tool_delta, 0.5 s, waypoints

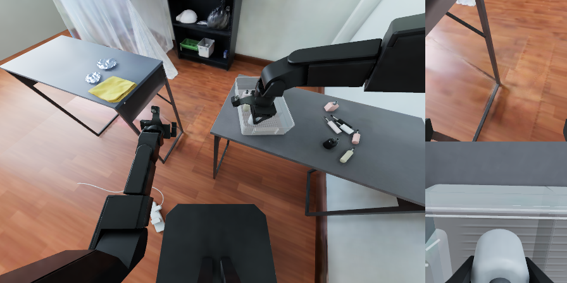R 166 403 335, -1 100 2, -2 -2 100, 34. L -233 511 393, -7 52 85, 99 13 0, 99. Base. Camera 439, 0 87 50, 100 -1 0

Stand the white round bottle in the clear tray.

R498495508502499500495
